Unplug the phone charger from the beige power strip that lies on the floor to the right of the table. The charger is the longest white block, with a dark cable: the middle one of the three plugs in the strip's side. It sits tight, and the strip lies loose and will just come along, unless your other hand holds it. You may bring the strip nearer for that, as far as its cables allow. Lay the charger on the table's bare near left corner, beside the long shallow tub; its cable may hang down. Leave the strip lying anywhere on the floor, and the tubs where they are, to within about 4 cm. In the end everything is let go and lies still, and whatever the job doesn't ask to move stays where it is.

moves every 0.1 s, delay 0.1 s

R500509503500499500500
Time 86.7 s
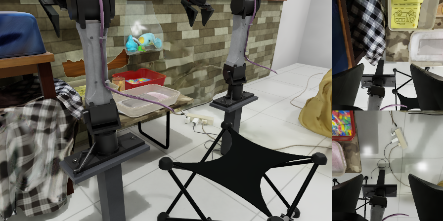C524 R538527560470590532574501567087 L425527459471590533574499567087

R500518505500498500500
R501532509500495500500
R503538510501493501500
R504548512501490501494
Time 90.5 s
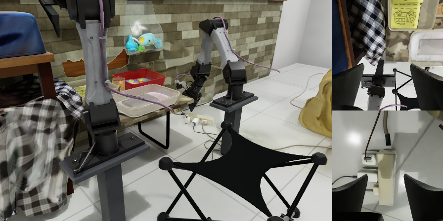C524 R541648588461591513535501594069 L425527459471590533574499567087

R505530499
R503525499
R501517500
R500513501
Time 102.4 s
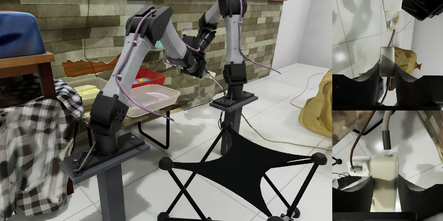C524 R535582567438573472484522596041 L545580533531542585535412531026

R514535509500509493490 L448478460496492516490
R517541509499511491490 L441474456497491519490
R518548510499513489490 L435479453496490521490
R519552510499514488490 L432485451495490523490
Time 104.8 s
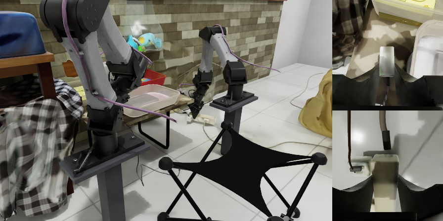C524 R545659586462592510537505593041 L447592458434555551558495581026

R505507504502500496490 L492515489494500505490
R505506504503500496490 L492514489494500505490
R505505504503500496490 L493511490495500504490
R505503503502500496490 L494510488494500504490
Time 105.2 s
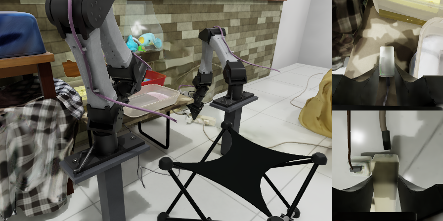C524 R545661586462592511538505593041 L446595459433554551558495581026

R505503503502500496490 L495510487493500503490
R505502503502500496490 L495510487493500503490
R505502503502500496490 L495510487493500503490
R505502502502500497490 L495510487493500503490
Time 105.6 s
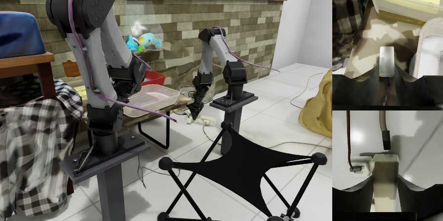C524 R545661586463592511538504592041 L446595459432553551558496581026

R503501501 L496510488494501503490
R502501500 L497509490495501502490
L498509490494501501490
L499509491495501500490
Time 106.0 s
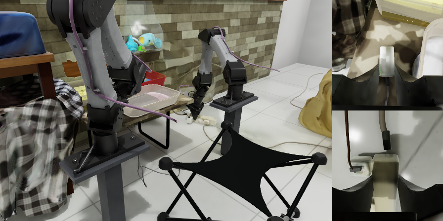C524 R546661587465593513538502592041 L445595458431552550557498582026

L500508493495501500490
L500508493496501500490
R500500498 L500508494496501499490
R500500498 L501508494496502499490
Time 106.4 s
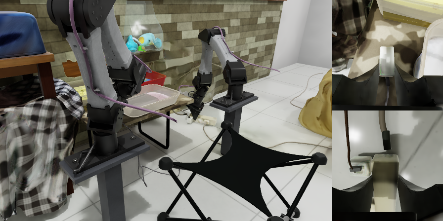C524 R546661587465593513538501592041 L444595458430551550557499582026

R500500498 L501508494496502499490
R500500498 L501508493496502499490
R500500498 L501508493496501499490
R500500498 L501508493496501499490
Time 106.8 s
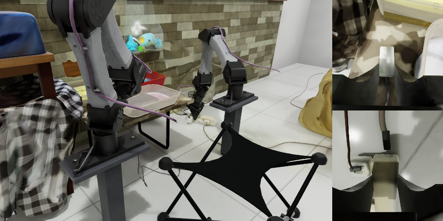C524 R546661587465593513538501592041 L444595457430551550557499582026

R500500498 L502508494496502498490
R500500498 L502507495497502498490
R500500498 L502507495497502498490
L502508494496501498490
L502508494496501498490
L502507495497501498490
L502507495497501498490
L502507495497501498490
R500501500 L501504498499501499490
R500502500 L500501501500500499490
R500502500500500500529 L500501499500500500521
R500502500500500500529 L500501499499500500521
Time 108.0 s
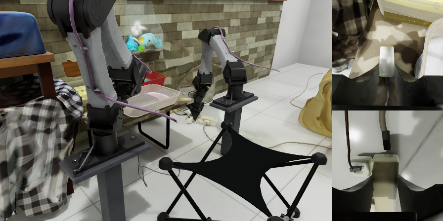C524 R546661587465593513538502592042 L444595457430551549557500582027

R500502500500500500526 L500501499499500500518
R500502500 L501495506
R500502500 L501494507503500499500
R500502499 L501494507503500499500
